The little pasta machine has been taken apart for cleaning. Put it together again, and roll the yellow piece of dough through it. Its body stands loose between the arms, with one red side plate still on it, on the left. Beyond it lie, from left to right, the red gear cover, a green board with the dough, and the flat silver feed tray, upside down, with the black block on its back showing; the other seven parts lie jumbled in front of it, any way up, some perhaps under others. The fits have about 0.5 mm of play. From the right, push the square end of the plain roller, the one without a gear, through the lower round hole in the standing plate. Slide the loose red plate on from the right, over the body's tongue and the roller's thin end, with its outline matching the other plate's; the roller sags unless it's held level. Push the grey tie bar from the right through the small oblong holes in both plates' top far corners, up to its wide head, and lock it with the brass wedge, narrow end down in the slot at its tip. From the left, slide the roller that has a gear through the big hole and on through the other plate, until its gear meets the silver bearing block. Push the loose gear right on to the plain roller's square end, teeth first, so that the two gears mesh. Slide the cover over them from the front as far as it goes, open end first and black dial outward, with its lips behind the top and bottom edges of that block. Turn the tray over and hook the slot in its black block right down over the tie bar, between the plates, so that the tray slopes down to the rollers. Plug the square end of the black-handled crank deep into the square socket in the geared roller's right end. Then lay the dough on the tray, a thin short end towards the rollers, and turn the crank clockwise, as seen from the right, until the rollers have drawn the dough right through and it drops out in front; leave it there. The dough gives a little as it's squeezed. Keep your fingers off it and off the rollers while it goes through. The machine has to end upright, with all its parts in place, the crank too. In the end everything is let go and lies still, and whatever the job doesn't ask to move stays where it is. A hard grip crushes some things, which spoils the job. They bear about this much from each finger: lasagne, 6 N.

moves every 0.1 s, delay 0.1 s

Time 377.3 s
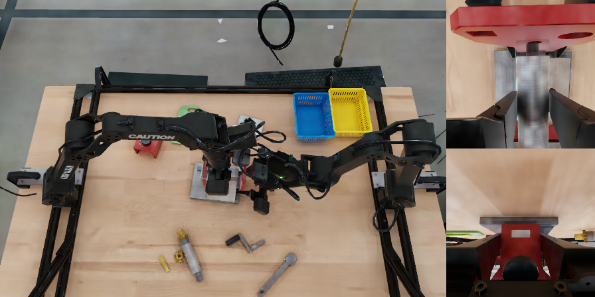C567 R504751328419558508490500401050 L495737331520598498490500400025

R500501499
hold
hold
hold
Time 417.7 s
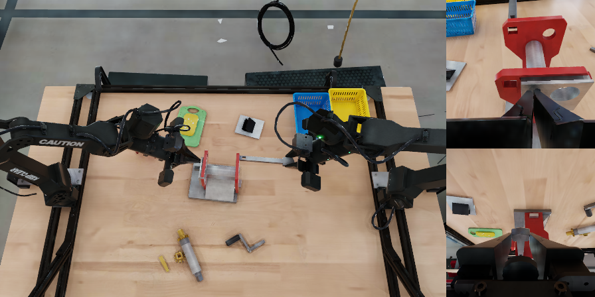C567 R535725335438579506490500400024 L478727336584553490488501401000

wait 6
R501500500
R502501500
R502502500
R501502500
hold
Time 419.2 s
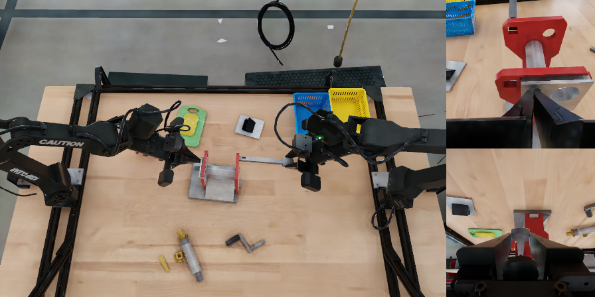C567 R535726335438579506490500400024 L478727336584553490488501401000

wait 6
R499500500
R498500500
R497500500
R500500500
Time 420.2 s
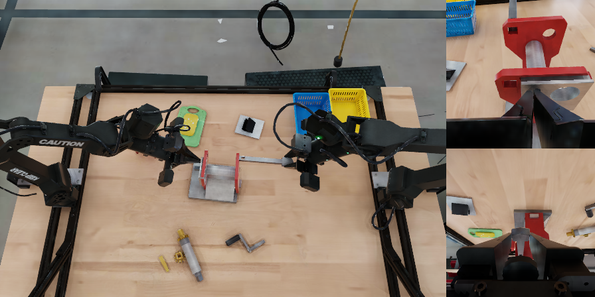C567 R535726335438578506490501400024 L478727336584553490488501401000

R500500500
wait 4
R499500500
hold
R498499501
R497500500
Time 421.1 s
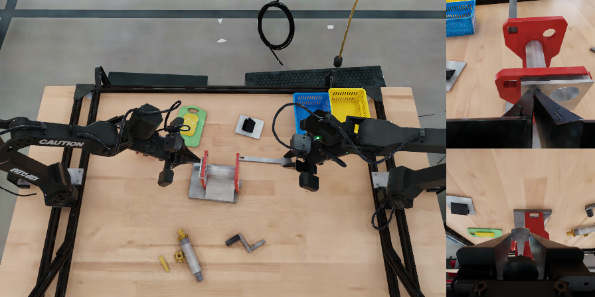C567 R534726335438579506490500400024 L478727336584553490488501401000

R496499501
R496500501
R496499501
R497499500
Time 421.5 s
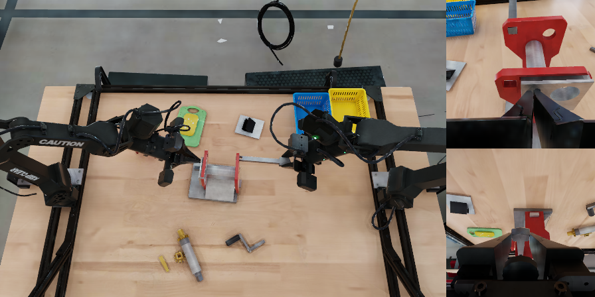C567 R533726335439579506490500400024 L478727336584553490488501401000

R497500500
R497500500
R497500500
R496499501
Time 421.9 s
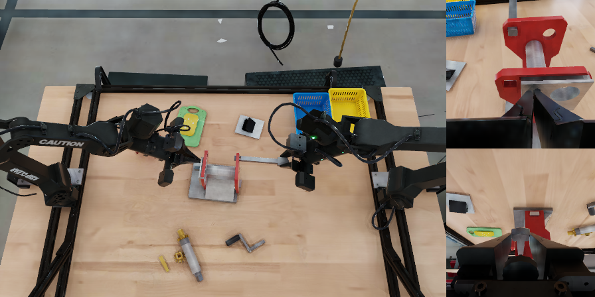C567 R532726335438579506490501400024 L478727336584553490488501401000

R496499501
R496499501
R496499500
R497500500
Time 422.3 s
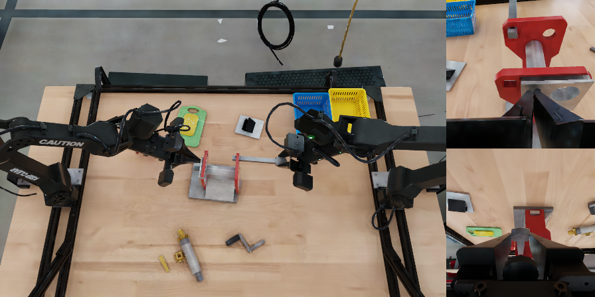C567 R531726335439579506490500400024 L478727336584553490488501401000

R498500500
R497499501
R497500501
R496500500
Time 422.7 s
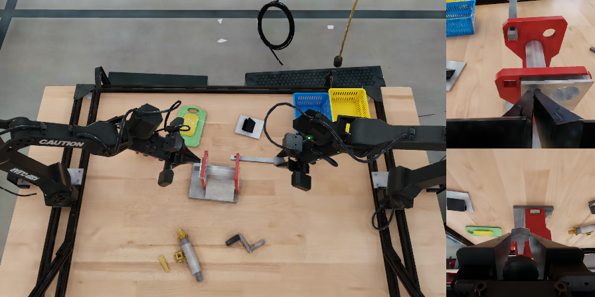C567 R530726335439579506490500400024 L478727336584553490488501401000

R496499500
R496499501
R497500501
R497500500
